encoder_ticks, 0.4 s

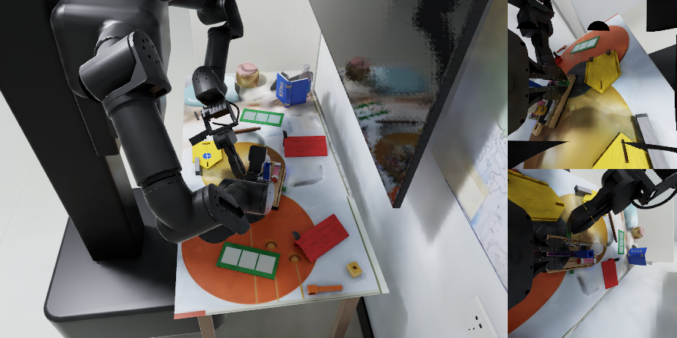R joints -32 -52 84 -103 -34 13 9, 308 -31 66, 20 68 -71, 96 -28 -1, 8. L joints -61 45 -130 -116 -77 22 -30, 240 20 62, 34 -56 -75, 27 83 -49, 13. Camera 194 -895 1032, 7 70 -71, 100 -9 0
1685,1456,3009,873,1661,2190,2145,8,1354,2558,566,725,1169,2295,1707,13

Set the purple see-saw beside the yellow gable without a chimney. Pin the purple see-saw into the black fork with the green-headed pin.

1683,1466,3009,879,1661,2194,2144,0,1346,2556,572,738,1190,2282,1724,0
